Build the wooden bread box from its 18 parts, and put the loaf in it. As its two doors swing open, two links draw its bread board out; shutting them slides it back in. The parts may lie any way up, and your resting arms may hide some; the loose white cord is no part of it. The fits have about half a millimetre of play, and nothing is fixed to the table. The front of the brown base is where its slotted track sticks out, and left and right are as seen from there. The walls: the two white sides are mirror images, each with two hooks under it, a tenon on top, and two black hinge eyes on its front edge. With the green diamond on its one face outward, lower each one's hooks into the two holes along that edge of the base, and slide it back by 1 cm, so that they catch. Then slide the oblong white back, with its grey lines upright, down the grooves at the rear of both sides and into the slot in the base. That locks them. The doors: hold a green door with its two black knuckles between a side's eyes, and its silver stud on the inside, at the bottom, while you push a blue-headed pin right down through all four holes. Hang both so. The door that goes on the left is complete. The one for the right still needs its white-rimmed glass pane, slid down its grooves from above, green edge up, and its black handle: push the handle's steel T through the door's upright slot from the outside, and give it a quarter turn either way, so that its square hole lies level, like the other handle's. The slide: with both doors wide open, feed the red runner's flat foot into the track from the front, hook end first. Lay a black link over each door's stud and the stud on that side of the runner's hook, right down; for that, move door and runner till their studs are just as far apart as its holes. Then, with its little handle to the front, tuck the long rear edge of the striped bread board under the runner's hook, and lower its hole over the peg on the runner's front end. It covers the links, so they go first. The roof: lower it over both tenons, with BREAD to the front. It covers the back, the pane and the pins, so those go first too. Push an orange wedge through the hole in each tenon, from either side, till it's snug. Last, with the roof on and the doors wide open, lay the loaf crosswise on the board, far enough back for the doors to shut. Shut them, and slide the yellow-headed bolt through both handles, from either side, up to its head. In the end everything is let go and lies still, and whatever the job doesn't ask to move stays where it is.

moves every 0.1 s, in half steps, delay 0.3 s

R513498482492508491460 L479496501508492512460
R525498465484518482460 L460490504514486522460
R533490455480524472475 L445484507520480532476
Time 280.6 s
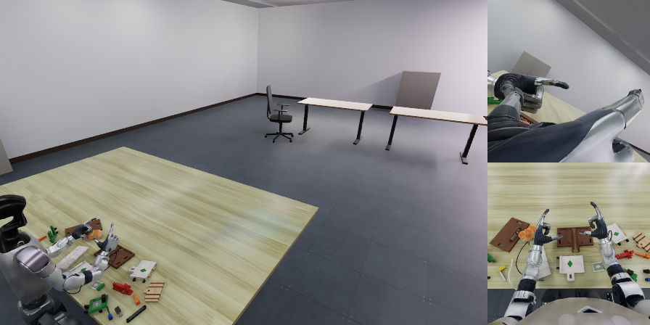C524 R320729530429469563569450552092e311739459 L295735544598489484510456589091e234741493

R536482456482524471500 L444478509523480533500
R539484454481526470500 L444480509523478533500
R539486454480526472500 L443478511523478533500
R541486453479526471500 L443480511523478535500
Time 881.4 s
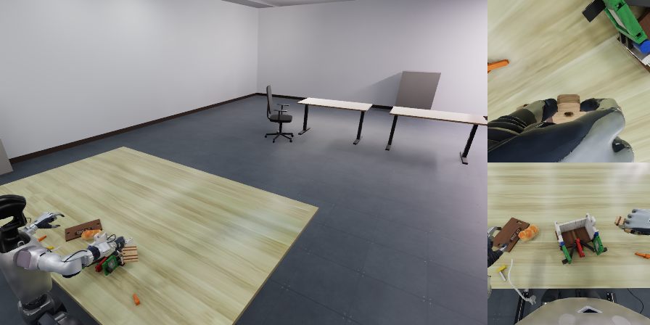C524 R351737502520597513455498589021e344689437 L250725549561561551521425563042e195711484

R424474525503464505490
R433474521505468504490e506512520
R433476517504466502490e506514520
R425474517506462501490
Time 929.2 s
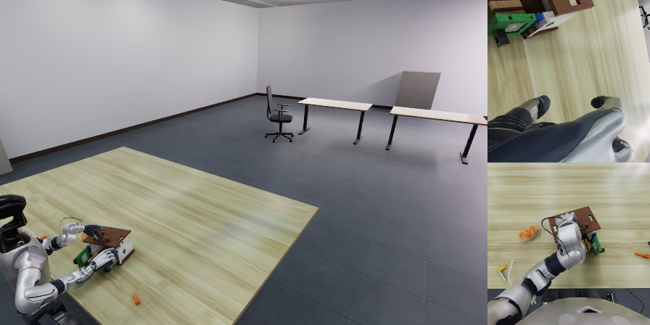C524 R354726482515562577554430546040e324701407 L311739532539591490530497595014e259731508

L503474505505500492490
L505478504506500491490
L505480504506500491490
L506482506506498491490
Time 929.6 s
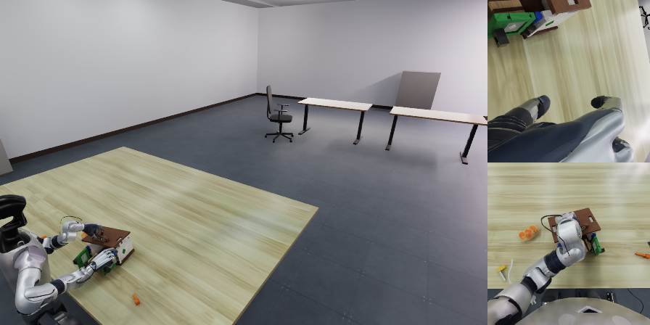C524 R354726482515562577554430546040e324701407 L311737532538592488529500596014e260731508

L504482507506498491490
L504484510506498494490
L503486508506498494490
L502492506
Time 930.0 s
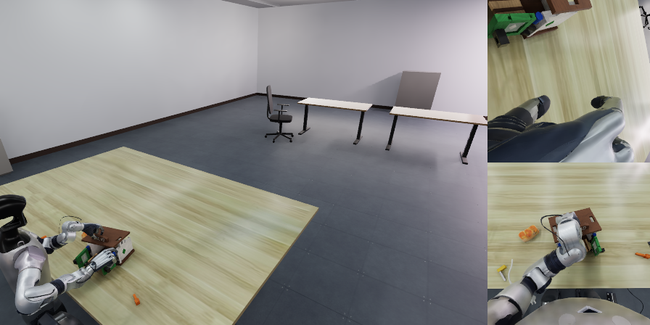C524 R354726482515562577554430546040e324701407 L311737531539591487530500595014e260730509

L499496503
hold
hold
hold
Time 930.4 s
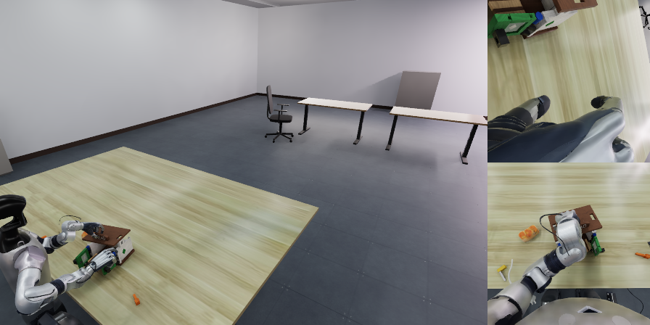C524 R354726482515562577554430546040e324701407 L312735532542590490529498596014e260730509

hold
L497500495502500503490
L494502490503500508490
L494502490505500508490
L497502492503500505490
L498504494
hold
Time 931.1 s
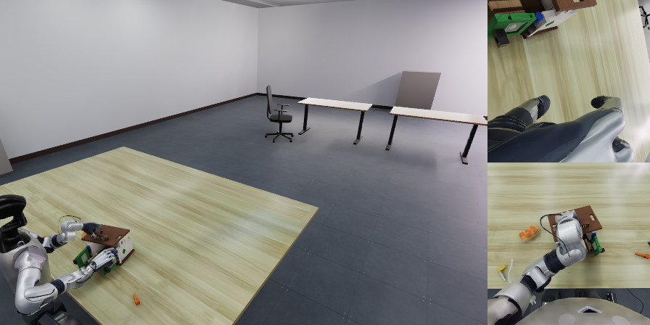C524 R354726482515562577554430546040e324701407 L311734532540591491530497595013e260730510

hold
hold
hold
hold
